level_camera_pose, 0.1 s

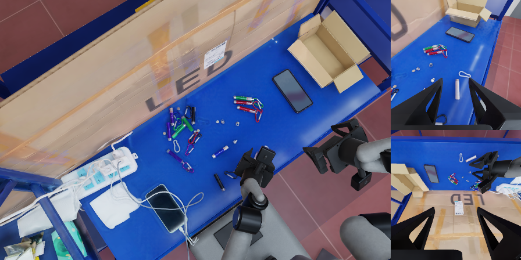R 308 776 159, -32 84 43, -81 0 -59, 89. L 201 1006 157, 35 58 73, 90 2 -44, 53. Camera 1102, 0 97 23, 100 0 0
R577694290468584543419500441089 L550751289535558573590502456053

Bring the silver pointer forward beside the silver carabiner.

L551749289535559573590501456060
